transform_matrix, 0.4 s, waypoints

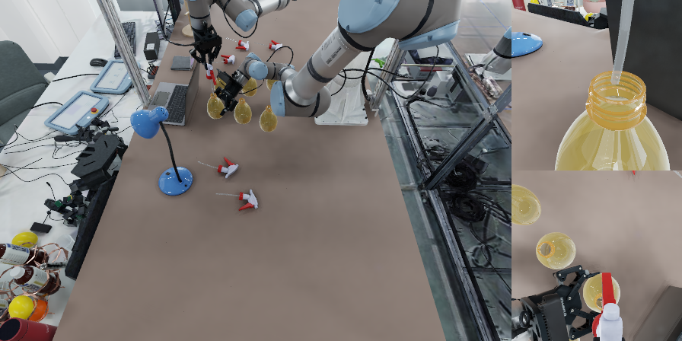R 614 64 281, 0 0 -100, 87 49 0, 17. L 612 65 27, 62 54 -57, 66 -75 -1, 81. Camera 368 1117 1009, 3 -58 -82, -100 -3 -1
right matrix: -0.487 0.873 0.002 0.614 0.873 0.487 0.001 0.064 0.000 0.002 -1.000 0.281; gripper: 0.017
left matrix: 0.433 0.658 0.616 0.612 0.370 -0.753 0.545 0.065 0.822 -0.008 -0.570 0.027; gripper: 0.081

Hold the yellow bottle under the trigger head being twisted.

right matrix: -0.487 0.873 0.000 0.613 0.873 0.487 -0.002 0.064 -0.001 -0.001 -1.000 0.187; gripper: 0.000
left matrix: 0.433 0.658 0.616 0.612 0.370 -0.753 0.545 0.064 0.822 -0.008 -0.570 0.027; gripper: 0.060
